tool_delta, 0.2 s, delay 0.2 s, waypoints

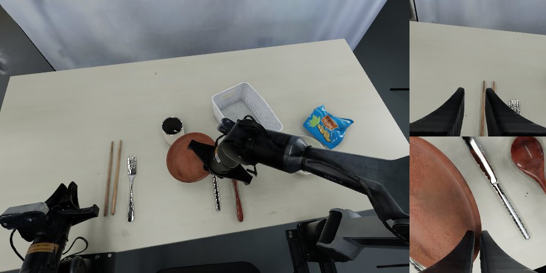R 20 582 209, -22 97 12, 85 25 -47, 4. L -317 541 145, -13 31 94, 98 -8 16, 16. Camera 718, 0 89 46, 100 0 0

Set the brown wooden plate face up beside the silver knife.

R430493578510489508496 L500500500501501500501
